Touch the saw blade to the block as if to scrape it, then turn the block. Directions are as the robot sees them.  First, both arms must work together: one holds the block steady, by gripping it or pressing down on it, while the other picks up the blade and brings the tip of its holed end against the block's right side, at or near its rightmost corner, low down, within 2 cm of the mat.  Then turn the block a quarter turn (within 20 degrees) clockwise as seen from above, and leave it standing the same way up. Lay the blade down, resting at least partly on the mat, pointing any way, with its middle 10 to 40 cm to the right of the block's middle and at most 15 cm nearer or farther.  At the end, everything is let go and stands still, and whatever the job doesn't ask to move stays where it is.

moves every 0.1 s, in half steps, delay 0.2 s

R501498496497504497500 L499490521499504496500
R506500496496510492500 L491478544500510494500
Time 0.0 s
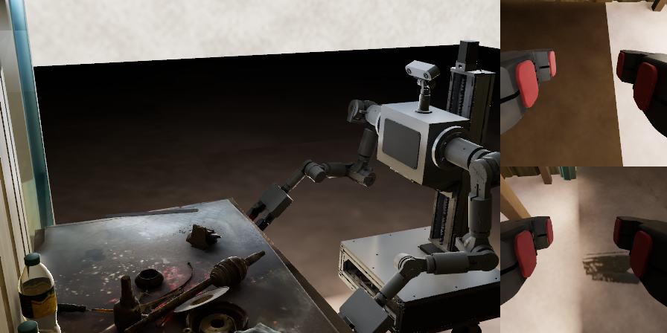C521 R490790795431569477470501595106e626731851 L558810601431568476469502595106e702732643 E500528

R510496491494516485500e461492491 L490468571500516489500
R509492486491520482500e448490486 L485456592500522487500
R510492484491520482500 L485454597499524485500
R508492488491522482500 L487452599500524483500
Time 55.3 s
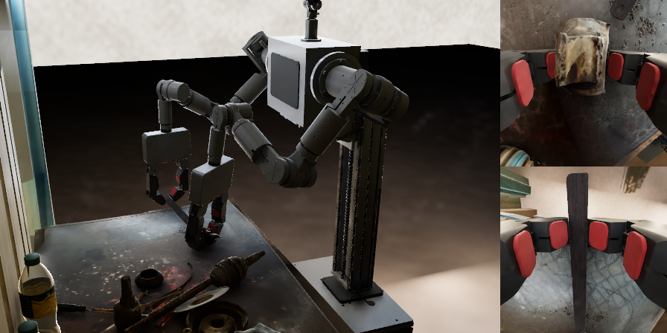C521 R421713717499600503587500550003e467634756 L463713640486599510555500583059e522631585 E500528

R503498492
R503498492
R503500492501500503500
R504500493
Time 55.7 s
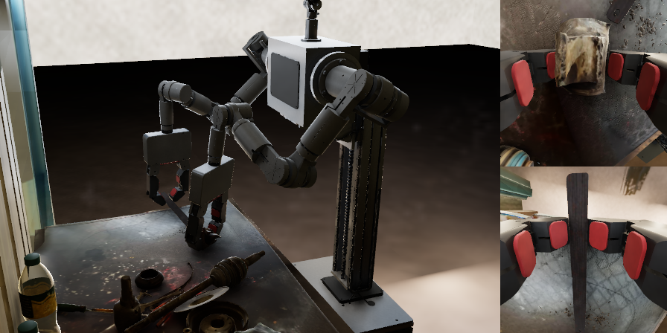C521 R421713716498600504587500549003e467634755 L463713640486599510555500583059e522631585 E500528

R504500493e492492506
R504498493e489492509
R504498493
R503500492
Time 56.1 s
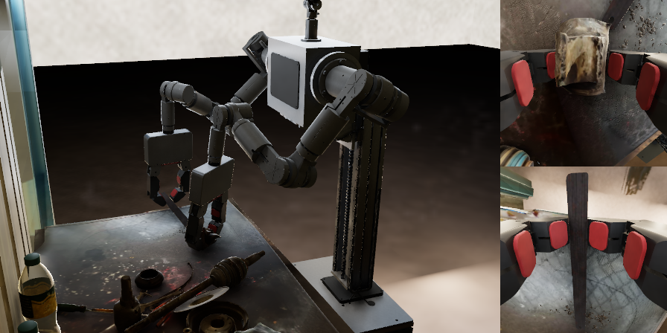C521 R423713714497600504587500549003e467634755 L463713640486599510555500583059e522631585 E500528

R503500492
R504498493
R504498495
R503500492
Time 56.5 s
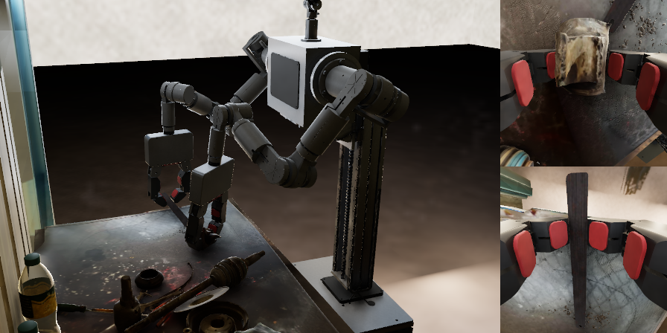C521 R423713714497600504587500549003e466633755 L463713640486599510555500583059e522631585 E500528

R503500492e490492503
R504498493e490492503
R505498491
R503500492
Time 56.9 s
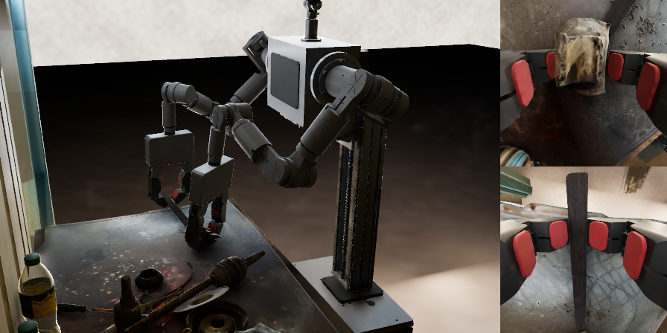C521 R424713712497600504587500549003e466633755 L463713640486599510555500583059e522631585 E500528

R503500492
R504498493
R504498493
R503500492e493492502
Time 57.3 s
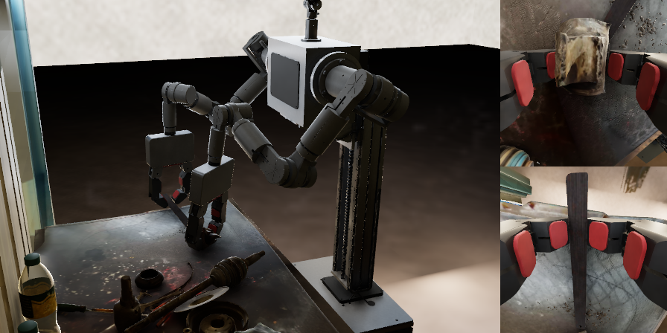C521 R424713712497600504587500549003e466633755 L463713640486599510555500583059e522631585 E500528

R503500492e490492503
R505498491
R504498493
R504500493
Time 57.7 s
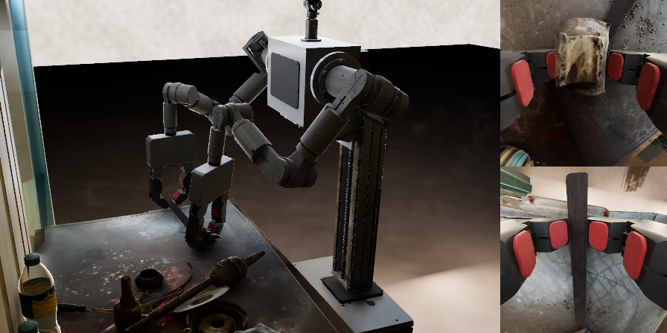C521 R425713710497600504587500549003e465632755 L463714640486599509555500583059e522631585 E500528

R503500492
R502498494
R504498493
R503500492
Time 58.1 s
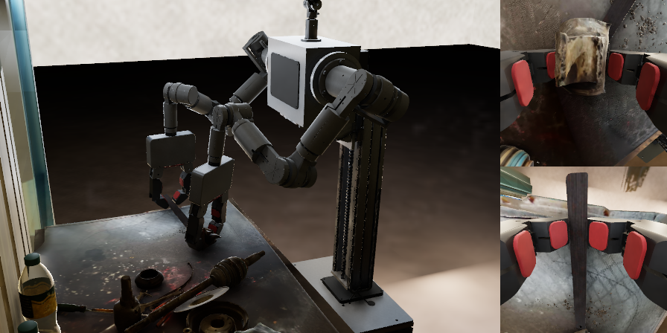C521 R425713710497600505587500549003e465632755 L463714639486599509555500584059e522631585 E500528

R503500492e491490501
R500500500
R500500500
hold
